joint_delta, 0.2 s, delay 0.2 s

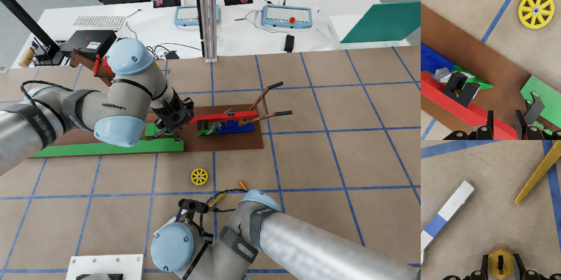R joints 143 -72 126 -144 -91 65, 178 74 16, 0 0 -100, -20 -98 0, 30. L joints -102 -102 -107 -53 84 134, 526 102 162, 9 -13 -99, -54 83 -16, 27. Camera 219 -14 696, 41 3 -91, -2 -100 -5

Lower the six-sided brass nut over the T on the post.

R498455490555500499470 L500500500500500500501
